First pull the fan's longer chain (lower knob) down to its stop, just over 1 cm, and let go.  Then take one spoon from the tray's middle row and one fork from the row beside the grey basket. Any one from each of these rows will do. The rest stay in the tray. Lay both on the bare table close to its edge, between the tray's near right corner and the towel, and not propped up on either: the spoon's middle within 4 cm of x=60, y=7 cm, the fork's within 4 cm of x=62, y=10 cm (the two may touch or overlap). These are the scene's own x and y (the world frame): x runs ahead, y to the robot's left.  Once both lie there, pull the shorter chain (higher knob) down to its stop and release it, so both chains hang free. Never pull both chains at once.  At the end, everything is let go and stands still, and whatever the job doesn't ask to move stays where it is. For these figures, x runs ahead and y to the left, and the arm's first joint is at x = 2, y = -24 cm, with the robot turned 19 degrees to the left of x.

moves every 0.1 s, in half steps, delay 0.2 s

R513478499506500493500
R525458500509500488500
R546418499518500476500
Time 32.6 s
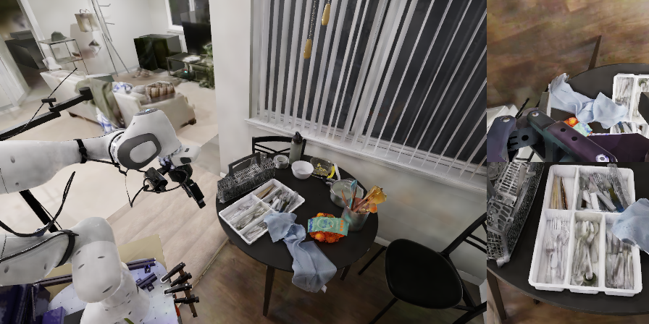C538 R463657397531595491444526579088e352590323

R565384495525500465500
R577360490529500458500
R581350487529498456500
R582348485529498456495
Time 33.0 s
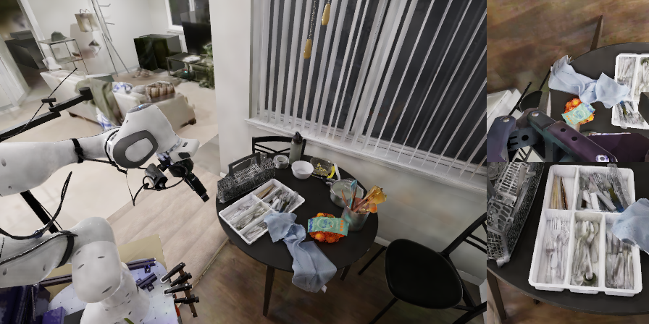C538 R470646398543590501448524582088e349592321

R582348485529498456495
R582350485527498455495
R582350485527498455500
R582352485525498455500
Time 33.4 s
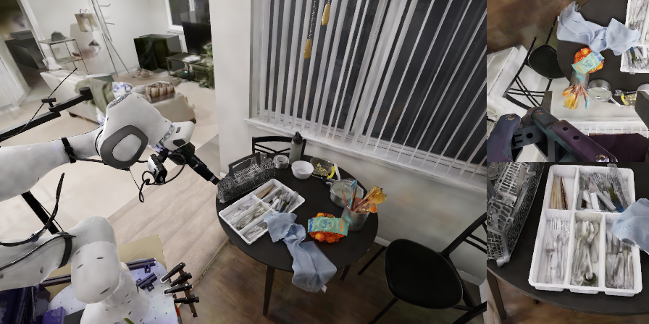C538 R482624398561578516452520586083e346596320

R582352485525498455500
R582352485525500457500
R583352487525500457500
R587352490525500457500
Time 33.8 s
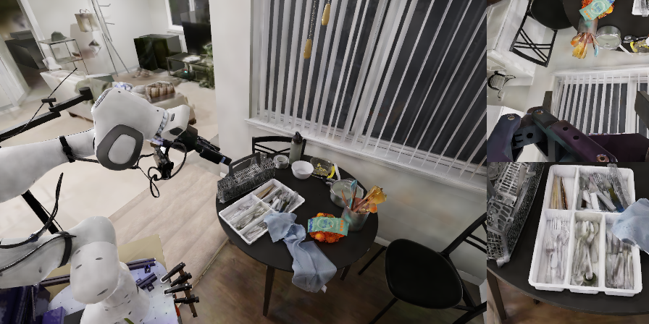C538 R492603397576558527456516588083e345596321

R588352493524500459500
R590352493524500459495
R592350495524500459495
R592350495524500459495
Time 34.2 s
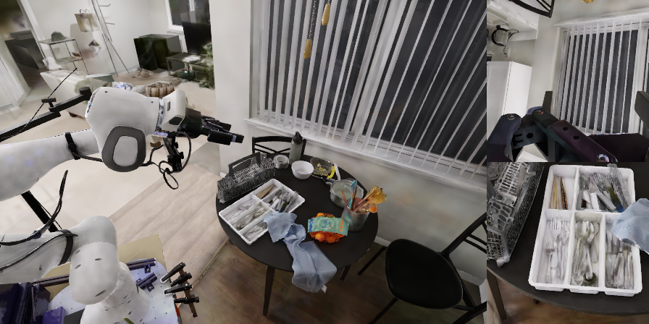C538 R502582397587536535459511590081e349592323

R593350498524500461500
R593348500524502461500
R592346502524502461500
R589346505525502463500
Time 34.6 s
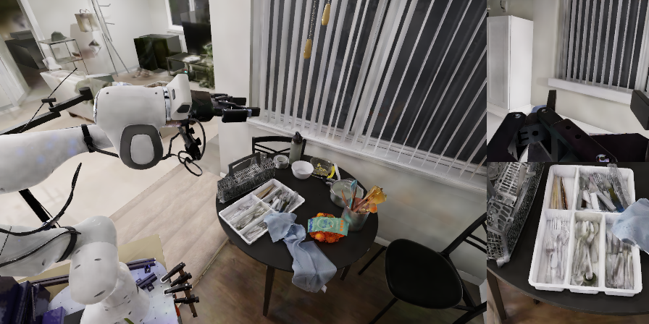C538 R513561396591512539460506591076e358585327

R587346507525502465500
R576364508522502470500
R566382508518502476500
R547418503514502485500
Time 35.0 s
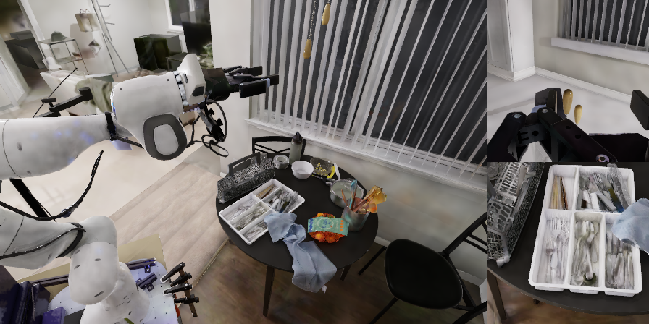C538 R524539398591490539461502592076e370577332

R531446499509500490500
R517466496506500493500
R510476494505502495500
R505480495
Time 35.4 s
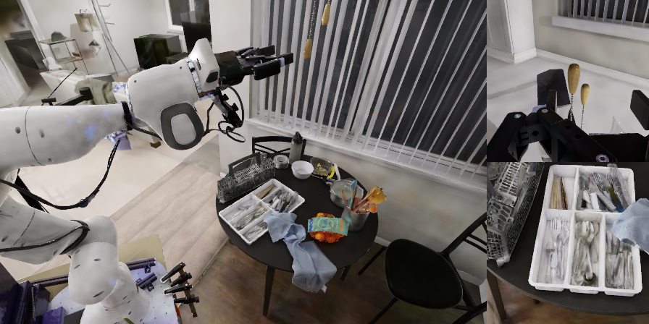C538 R528533399591485539461501592076e376574335

R505482495
R505486497
R505492497
R504496499
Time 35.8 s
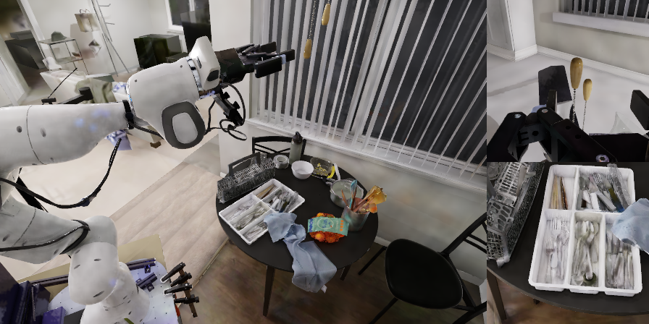C538 R528531398591483539461500592076e377574335

hold
hold
hold
hold
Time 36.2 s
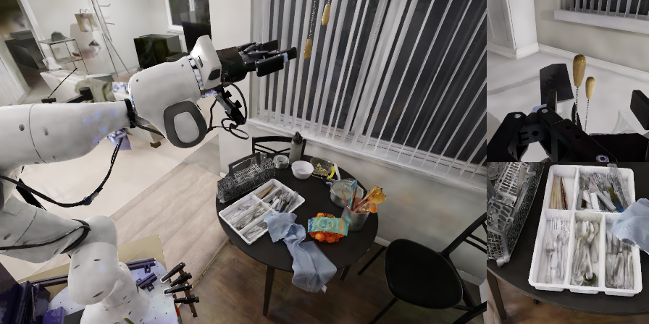C538 R529531398591482538461500592076e378574336

hold
hold
R515506499499500504481
R531510499497502505481
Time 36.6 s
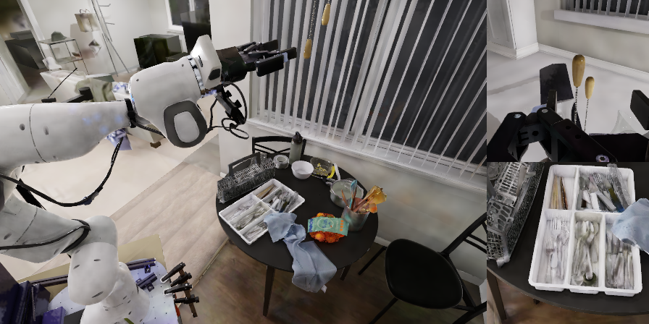C538 R529531398591482538462500592076e378574336

R549512502496502507470
R561514502496504509480
R565510505496502509482
R560504506496502507491
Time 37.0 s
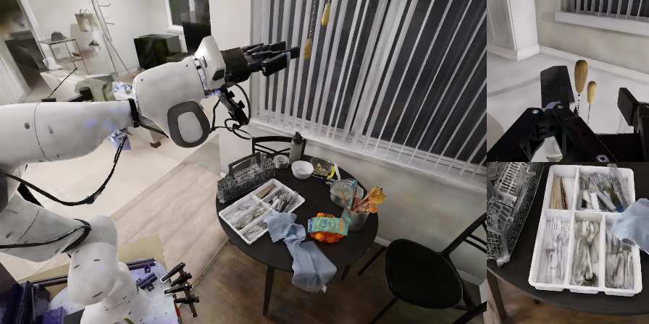C538 R533532399591484537462500593044e381573337

R550500508497502505490
R539498509
R525498506497500505466
R514500503497500503468
